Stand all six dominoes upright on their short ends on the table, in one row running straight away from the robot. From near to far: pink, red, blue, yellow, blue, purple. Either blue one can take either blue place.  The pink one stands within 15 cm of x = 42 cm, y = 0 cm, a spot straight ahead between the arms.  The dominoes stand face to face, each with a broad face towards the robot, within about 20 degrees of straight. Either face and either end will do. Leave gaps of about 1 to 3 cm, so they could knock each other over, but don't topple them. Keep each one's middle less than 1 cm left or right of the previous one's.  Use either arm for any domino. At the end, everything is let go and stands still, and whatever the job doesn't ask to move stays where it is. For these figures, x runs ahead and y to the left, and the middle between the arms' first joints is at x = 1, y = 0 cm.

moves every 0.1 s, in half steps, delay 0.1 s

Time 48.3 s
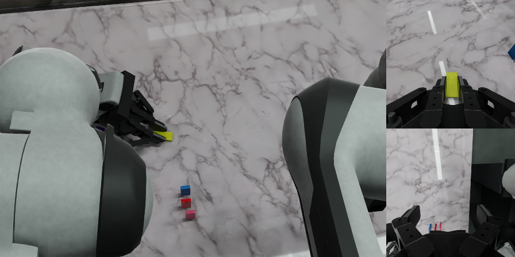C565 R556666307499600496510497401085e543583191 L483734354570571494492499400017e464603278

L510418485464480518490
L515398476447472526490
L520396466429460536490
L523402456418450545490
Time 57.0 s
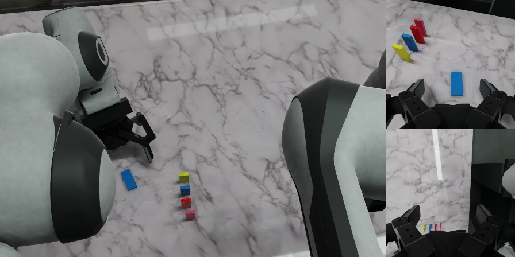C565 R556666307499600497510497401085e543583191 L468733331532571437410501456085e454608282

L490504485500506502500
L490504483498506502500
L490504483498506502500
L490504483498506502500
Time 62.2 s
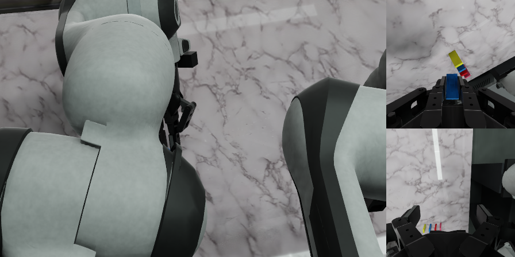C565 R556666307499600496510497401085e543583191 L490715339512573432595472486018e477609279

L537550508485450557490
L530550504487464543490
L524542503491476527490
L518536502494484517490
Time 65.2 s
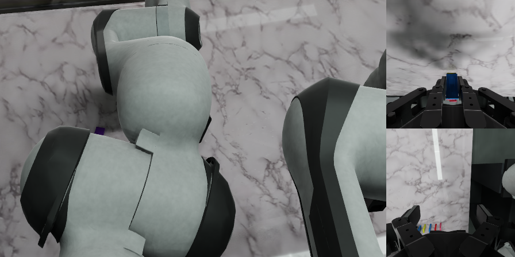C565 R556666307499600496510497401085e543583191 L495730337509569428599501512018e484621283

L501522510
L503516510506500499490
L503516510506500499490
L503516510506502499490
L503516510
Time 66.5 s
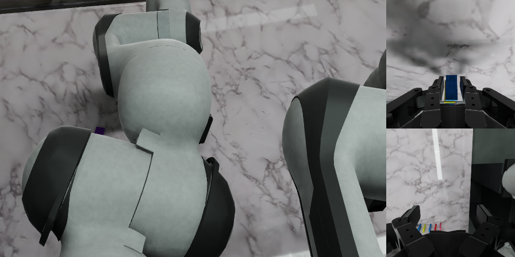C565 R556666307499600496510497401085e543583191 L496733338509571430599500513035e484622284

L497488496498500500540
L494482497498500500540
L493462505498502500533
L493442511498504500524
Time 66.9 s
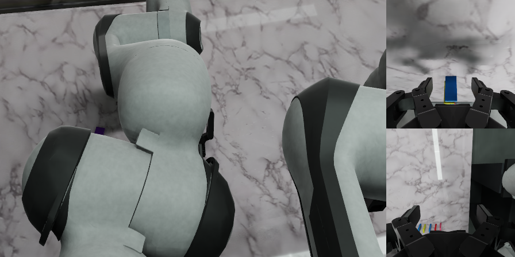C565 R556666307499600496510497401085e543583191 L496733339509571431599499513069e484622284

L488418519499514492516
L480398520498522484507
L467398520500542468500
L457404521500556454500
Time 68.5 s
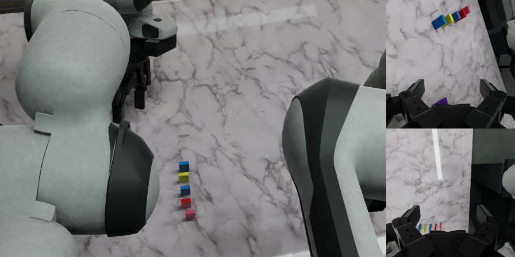C565 R556666307499600496510497401085e543583191 L466715354495573432449440439085e462622289

L432510510482612411500
L433520506480610413500
L440540499479598423500
L447554492480588433500
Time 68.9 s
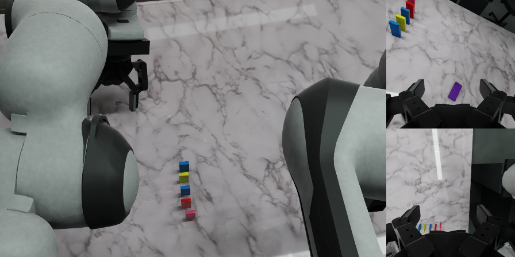C565 R556666307499600496510497401085e543583191 L456719357491573433405473484085e457627291

L459564487482568449500
L469568486486552462500
L479560489493534477500
L485550490495522487500
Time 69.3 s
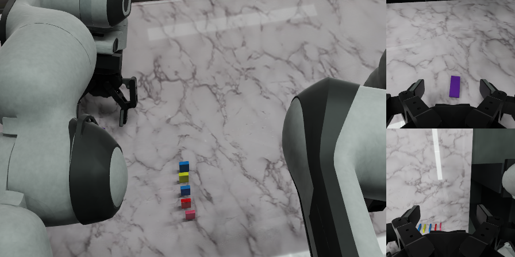C565 R556666307499600496510497401085e543583191 L451728355488571431401496512085e454632293

L489530491497514494500
L491516491496510500500
L493506491498508502500
L493500493498506502500
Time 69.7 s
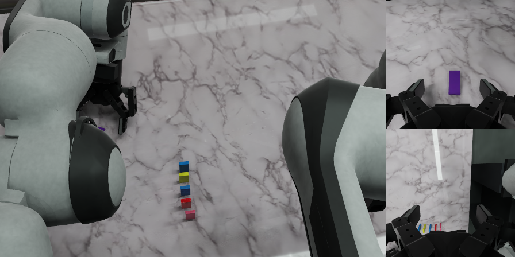C565 R556666307499600496510497401085e543583191 L450734355488571431402501518085e453635294

L493498493498506504500
L493496491498504504500
L493496491498504504500
L493496491498504504500
L493496491498504504500
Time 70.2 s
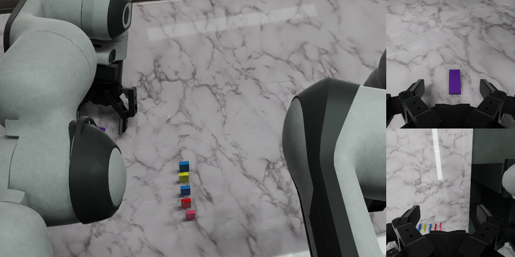C565 R556666307499600496510497401085e543583191 L450735355488572431402501519085e453635294

L493496491
L497496492
L499494494
L498492496
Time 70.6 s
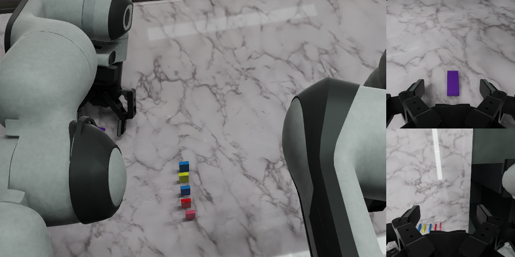C565 R556666307499600496510497401085e543583191 L450735354486571431402500520085e453635294

L500492498
L500492498
L500492498
L500494498
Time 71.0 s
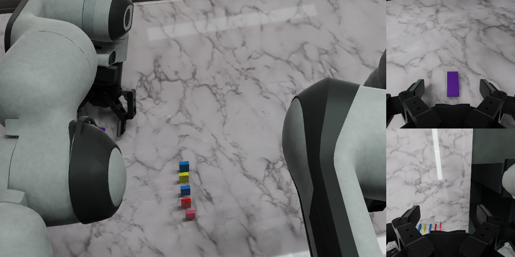C565 R556666307499600496510497401085e543583191 L450734354486571431402500520085e453634293

hold
hold
hold
hold
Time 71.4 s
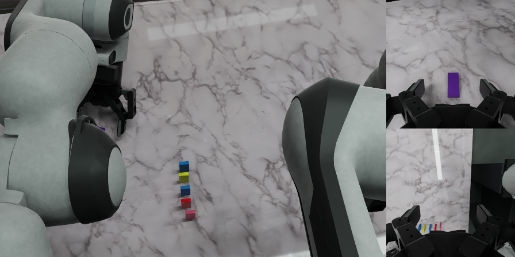C565 R556666307499600496510497401085e543583191 L450734354486571431402500520085e453634293

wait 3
L498500500500500500460
L498500500500500500460
L498500500500500500460
L500500500500500500460
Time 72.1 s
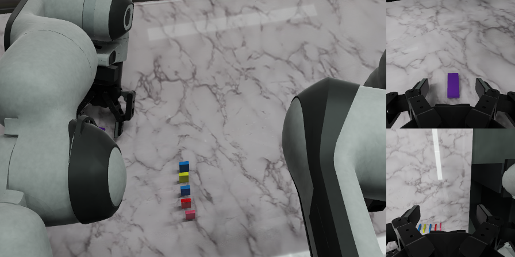C565 R556666307499600496510497401085e543583191 L450734354486571431402500520068e453634293

L500500500500500500460
L500500500500500500460
L500500500500500500460
L500500500500500500463
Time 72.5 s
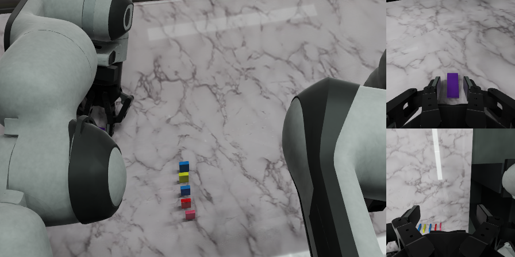C565 R556666307499600496510497401085e543583191 L450734354486571431402500520027e453634293

L502500500500500500472
L502500500500500500481
L500502500500500500483
L500502500500500500483
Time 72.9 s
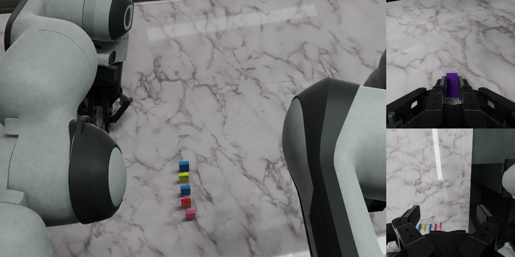C565 R556666307499600496510497401085e543583191 L450734354486571431402500520017e454633293

L500502500500500500483
hold
L500494500
L502488500
L506468501501490506490
L510446499502482514490
L523422495505464529490
L535406492507448541490
L550408488509430556490
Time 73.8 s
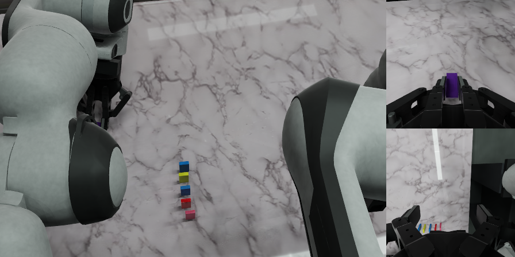C565 R556666307499600496510497401085e543583191 L450728354486571431401491511017e454631293

L558416485510418568490
L562438483511406578490
L567458482510400582490
L567476482510394586490
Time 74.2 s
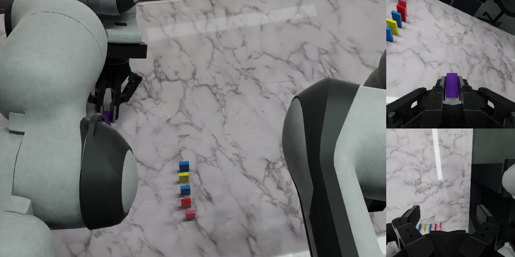C565 R556666307499600496510497401085e543583191 L458716354489572431413459471017e458624290

L567488480508392588490
L567494482505390589490
L566496484503390589490
L566496486503390589490
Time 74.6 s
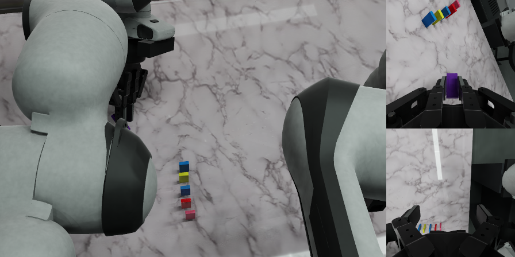C565 R556666307499600496510497401085e543583191 L467714352494572431465433434017e464622289

L568496486501390589490
L568496486499390591490
L568494488499390591490
L568498486497392590490
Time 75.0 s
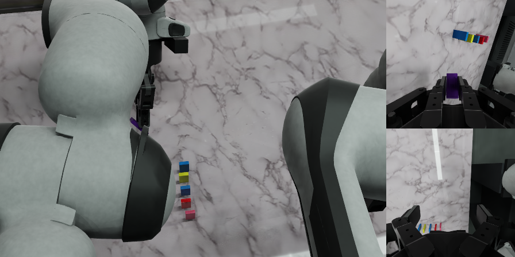C565 R556666307499600496510497401085e543583191 L478714351500572430544438435017e469622288

L570500486495392590490
L568510484494396586490
L566518484492400584490
L557532481491412571490
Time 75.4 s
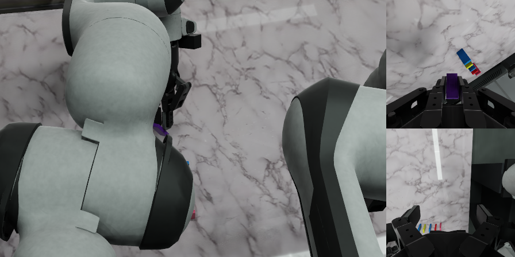C565 R556666307499600496510497401085e543583191 L487714349504571430591469473017e474621287

L551546482493424562490
L538556484495442546490
L530562487496458534490
L521556492497472522490
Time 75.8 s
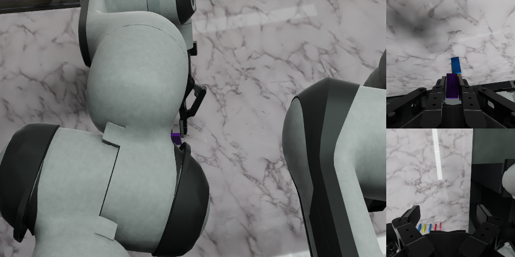C565 R556666307499600496510497401085e543583191 L493719346507570429600494504017e478622286

L519550496500480514490
L516538500501488508490
L514530502502490504490
L514522504502492502490
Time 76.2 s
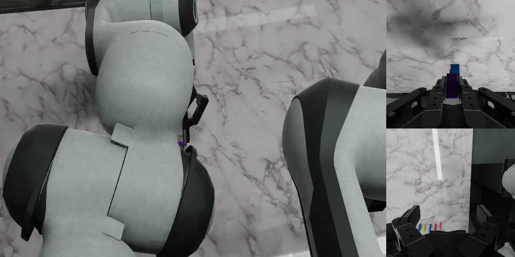C565 R556666307499600496510497401085e543583191 L493723344507570429600499509017e479623286

L513518506502494500490
L513516506
L515516506
L515516506
L515516506
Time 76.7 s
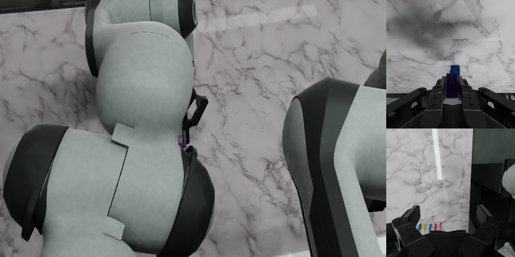C565 R556666307499600496510497401085e543583191 L493724344508570429599499510017e479623286

L511514505
L508512503
L504506502
L502502504
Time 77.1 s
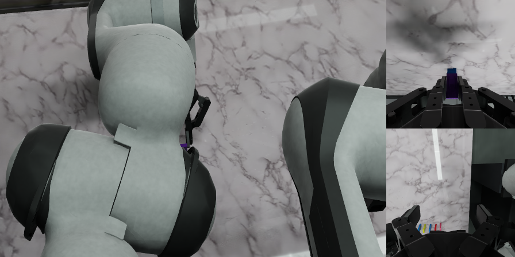C565 R556666307499600496510497401085e543583191 L495726344509570430599500512017e480624286

L502498504
L502496504
L502498504
hold
hold
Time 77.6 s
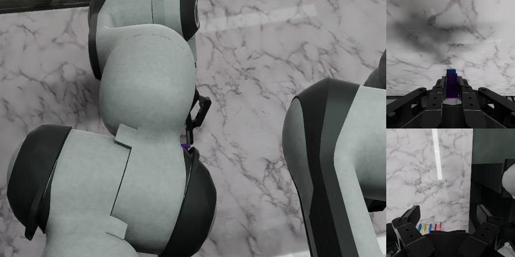C565 R556666307499600496510497401085e543583191 L495726345509571430599500512017e480624286

hold
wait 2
L498512498
L498524496
L498532496
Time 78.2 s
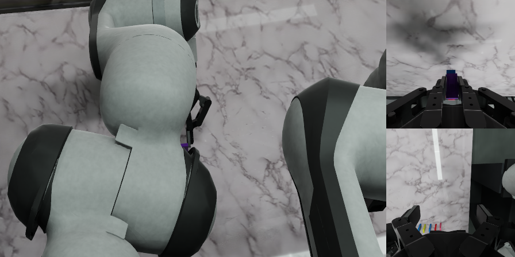C565 R556666307499600496510497401085e543583191 L495727345509571430599500512017e480625287

L500536498
L502530500
L504524502
L504514502
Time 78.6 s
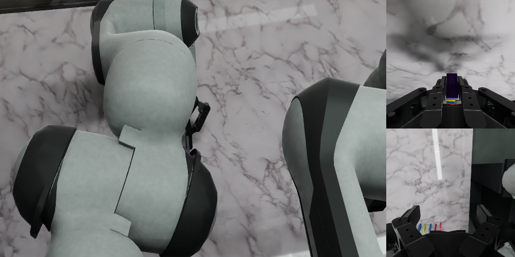C565 R556666307499600496510497401085e543583191 L494732344508570429599501512017e480627287

L503506504
L504504502
L504504502
L504504502
L504504502
L502504502
L502504502
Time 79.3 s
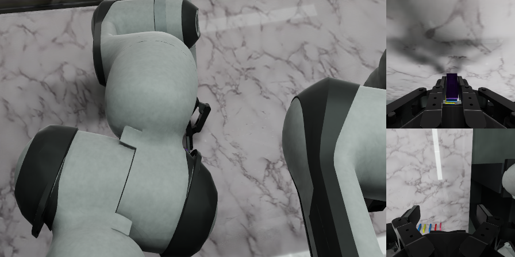C565 R556666307499600496510497401085e543583191 L495732344508570429599501512017e480628288

L500504500
L500504500
hold
L500502500502500500540
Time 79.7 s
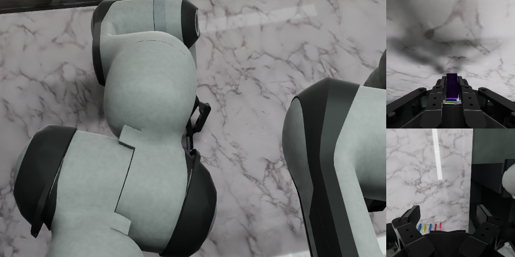C565 R556666307499600496510497401085e543583191 L495732344509570429599500512017e480628288

L500500500502500500540
L500498500502500500540
L499494494498500500540
L494482499498500500540
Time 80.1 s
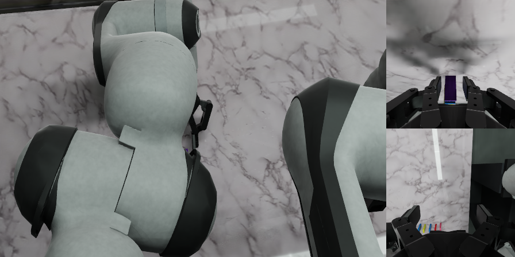C565 R556666307499600496510497401085e543583191 L496733345509571430599500512043e480628288

L493474505498500500540
L492448517498500500533
L491422527498500502525
L492388519496500502516
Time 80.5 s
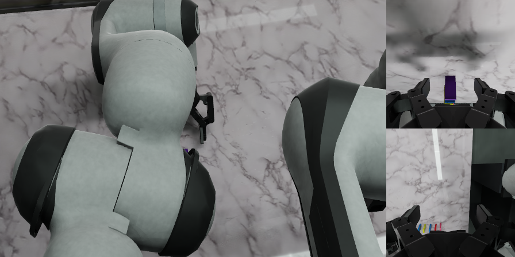C565 R556666307499600496510497401085e543583191 L495731347509572431599499512073e479627288

L491364511494500503508
L490360499494500503500
L489366491493502505500
L488396486493502505500
